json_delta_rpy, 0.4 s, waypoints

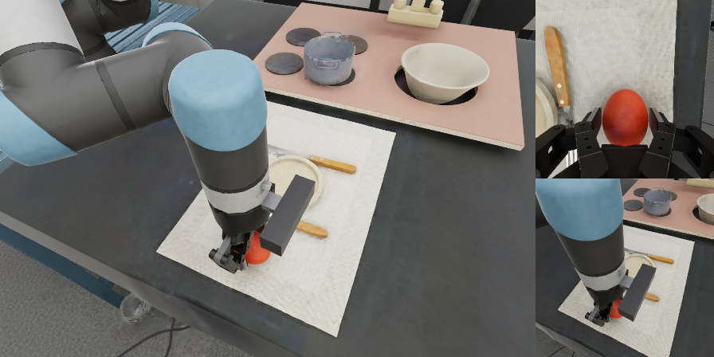R 609 -292 36, 0 0 -100, -6 -100 0, 55. Camera 736 -456 466, -29 54 -79, 91 41 -5

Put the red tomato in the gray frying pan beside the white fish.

{"arm": {"position": {"x": 0.1, "y": 0.0, "z": 7.0}, "rotation": {"roll": 0.1, "pitch": 0.0, "yaw": 0.0}, "grip": 0.07}}
